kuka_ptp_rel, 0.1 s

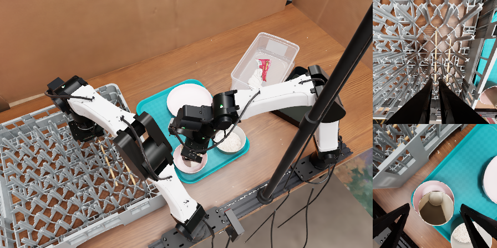R joints 63 113 91 -50 5 15, 225 148 118, 23 27 -94, 74 -67 -1, 89. L joints 24 116 109 -79 1 23, 373 408 158, 6 1 -100, -1 -100 -1, 13. Camera -155 363 941, 47 -25 -84, -47 -88 0

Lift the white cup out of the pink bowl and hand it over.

R: PTP_REL {A1 0.01, A2 0.22, A3 -1.01, A4 1.33, A5 0.01, A6 0.01}
R: GRIP(90.6)
L: GRIP(13.6)
